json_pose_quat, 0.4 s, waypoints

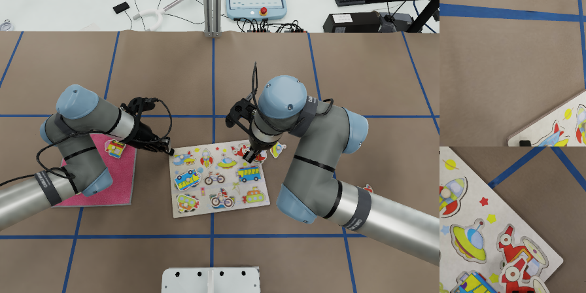R 445 -139 59, 0 -1 -100, 78 -63 1, 12. L 461 132 19, -9 -52 -85, -14 -84 53, 0. Camera 228 -19 692, 35 -1 -94, -1 -100 1
{"right": {"position": [0.445, -0.139, 0.059], "rotation": [0.004, 0.902, 0.431, -0.001], "gripper": 0.012}, "left": {"position": [0.461, 0.132, 0.019], "rotation": [0.273, 0.958, -0.080, -0.023], "gripper": 0.000}}

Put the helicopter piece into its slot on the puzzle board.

{"right": {"position": [0.468, -0.113, 0.034], "rotation": [0.002, 0.829, 0.559, 0.000], "gripper": 0.000}}
